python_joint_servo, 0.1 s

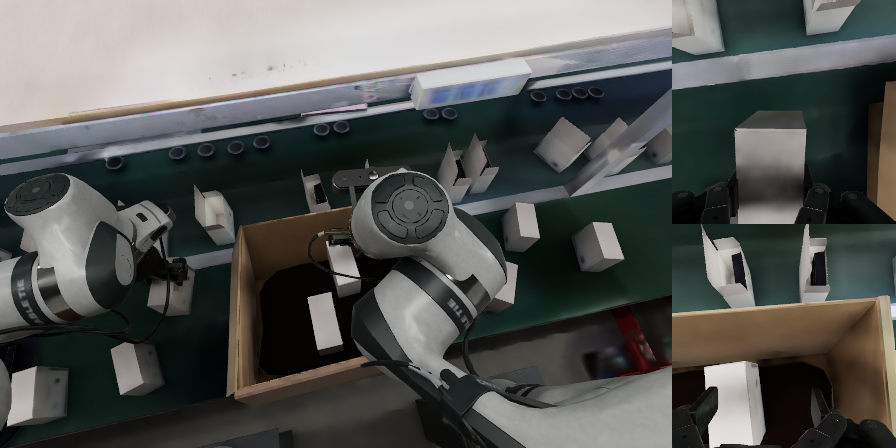R joints 3 -30 36 -154 6 142 40, 374 -69 265, 34 -5 -94, -12 -99 1, 81. L joints 18 -15 -13 -154 -3 139 14, 400 351 176, 0 3 -100, -13 -99 -3, 48. Camera 127 42 852, 44 -9 -89, -21 -98 0
right.servo_j([0.055, -0.530, 0.632, -2.682, 0.102, 2.486, 0.691])
right.gripper.move(0.081)
left.servo_j([0.306, -0.259, -0.226, -2.684, -0.049, 2.429, 0.242])
left.gripper.move(0.048)

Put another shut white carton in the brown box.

right.servo_j([0.100, -0.565, 0.590, -2.702, 0.140, 2.452, 0.644])
right.gripper.move(0.080)
left.servo_j([0.286, -0.293, -0.219, -2.667, -0.089, 2.369, 0.264])
left.gripper.move(0.049)
